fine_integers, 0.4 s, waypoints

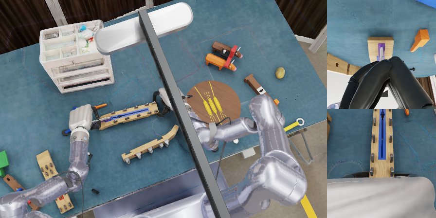R 430 -81 13, 3 71 -71, 100 -5 0, 44, tips -15 94 120, -32 125 144, -31 74 86, -43 74 67, -58 71 57. L 445 136 45, -3 -70 -71, 100 -5 0, 2, tips 15 100 106, 42 101 135, 34 77 77, 47 83 63, 62 81 51. Camera -24 59 1262, 33 -12 -94, -35 -94 0
43015,-8092,1323,-18052,-17216,-7486,4393,-1531,9353,11957,-3207,12510,14350,-3117,7414,8607,-4261,7420,6710,-5839,7121,5714,44536,13567,4510,18109,17285,-7443,226,1533,9953,10622,4181,10114,13465,3373,7691,7702,4666,8350,6257,6157,8075,5130

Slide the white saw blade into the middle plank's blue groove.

43046,-8201,1413,-18065,-17197,-7494,0,-1552,9308,12025,-3209,12560,14359,-3115,7414,8603,-4261,7420,6710,-5839,7121,5714,44369,14739,4574,18130,17324,-7468,0,1555,9942,10674,4179,10106,13460,3373,7691,7701,4666,8350,6257,6157,8075,5130
